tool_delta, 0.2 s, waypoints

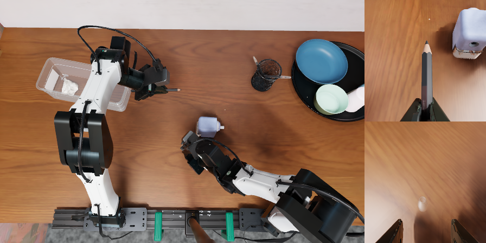R 30 862 195, -52 71 47, 66 0 75, 37. L -54 744 366, 75 66 0, 1 -1 -100, 6. Camera 895, 1 94 33, 100 -1 0

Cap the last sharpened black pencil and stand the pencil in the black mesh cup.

R526496518501503500495 L501499500500500500494
